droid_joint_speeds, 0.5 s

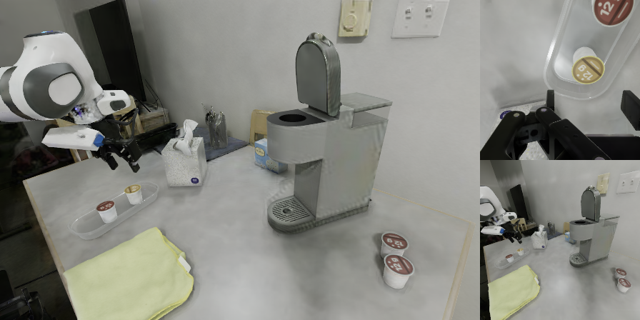R joints 10 11 13 -142 -10 168 6, 491 224 130, 22 10 -97, -42 91 -1, 70. Camera 269 -427 446, 64 61 -46, 66 -75 -6

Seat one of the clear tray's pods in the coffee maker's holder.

[0.06, 0.05, -0.03, 0.02, -0.06, 0.03, 0.05, 0.20]
